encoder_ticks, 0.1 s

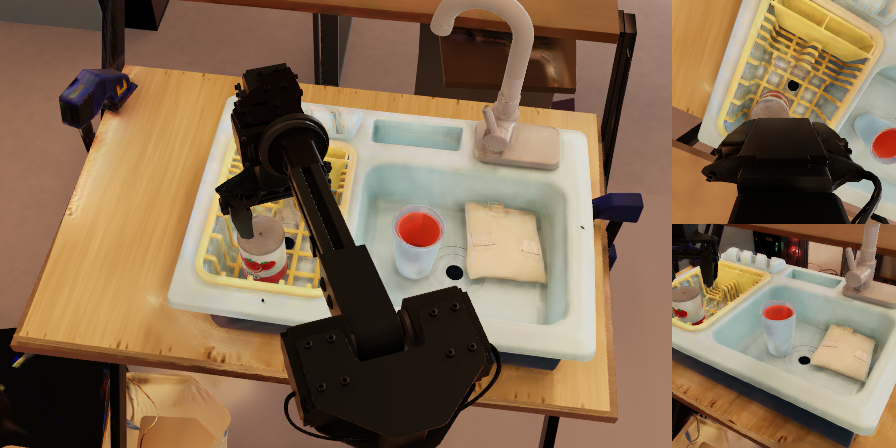R joints 24 -2 13 0 76 -2, 273 112 131, 0 2 -100, 41 -91 -2, 51. Camera -160 5 744, 57 7 -82, 12 -99 0
2316,2023,2195,2048,2914,2029,51

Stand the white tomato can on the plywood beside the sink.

2340,2027,2202,2039,2902,2049,52
